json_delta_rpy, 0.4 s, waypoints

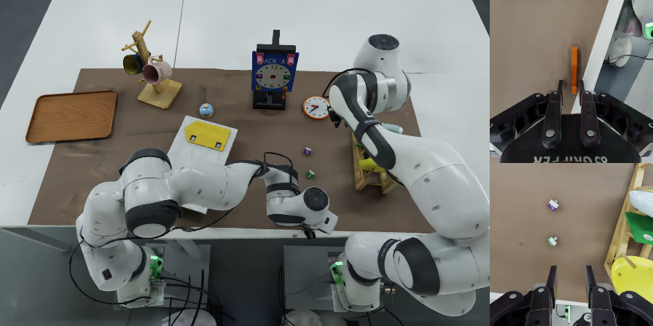R 405 -312 296, 0 1 -100, 12 -99 0, 30. L 134 -215 13, 5 -7 -100, -96 -26 -3, 24. Camera -168 -4 1145, 44 1 -90, 2 -100 0

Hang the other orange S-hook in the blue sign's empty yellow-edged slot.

{"right": {"position": {"x": 0.0, "y": 0.1, "z": 0.2}}, "left": {"position": {"x": -2.9, "y": -7.2, "z": -4.3}, "rotation": {"roll": -0.6, "pitch": 1.5, "yaw": -1.0}}}
